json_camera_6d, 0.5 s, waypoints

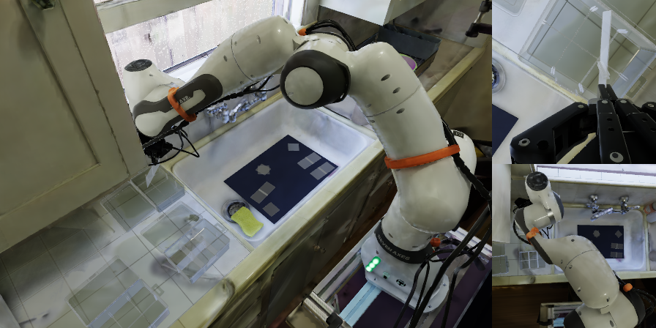R -298 -10 1028, -8 69 72, -98 -18 6, 1. Camera 868, 0 -69 -73
{"arm": {"position": [-0.298, -0.010, 1.028], "rotation": [-0.167, 0.704, -0.690, -0.982, -0.179, 0.055], "gripper": 0.001}}

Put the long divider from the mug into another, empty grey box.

{"arm": {"position": [-0.319, -0.006, 1.048], "rotation": [-0.184, 0.711, -0.679, -0.982, -0.169, 0.089], "gripper": 0.000}}
